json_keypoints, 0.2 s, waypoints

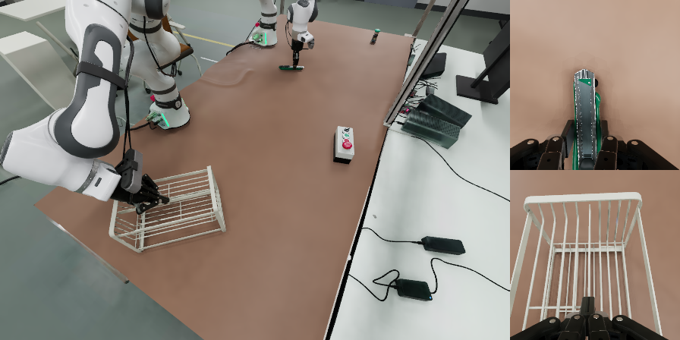R 403 -957 170, 38 38 -85, 69 -72 -1, 3. L 338 269 22, 0 0 -100, 46 -89 0, 33. Camera 814 -1086 757, -30 51 -80, 87 50 -1
{"right": {"points": [357.1, -1002.5, 271.4, 394.7, -949.1, 170.0, 410.5, -965.5, 169.8]}, "left": {"points": [338.0, 268.8, 141.9, 350.5, 244.9, 22.0, 325.9, 292.3, 21.9]}}

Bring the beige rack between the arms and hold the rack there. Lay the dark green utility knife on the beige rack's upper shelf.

{"right": {"points": [357.8, -1003.4, 302.7, 396.1, -951.1, 201.2, 410.3, -965.8, 201.0]}, "left": {"points": [337.3, 269.2, 173.0, 341.9, 260.2, 53.0, 332.7, 278.0, 53.0]}}
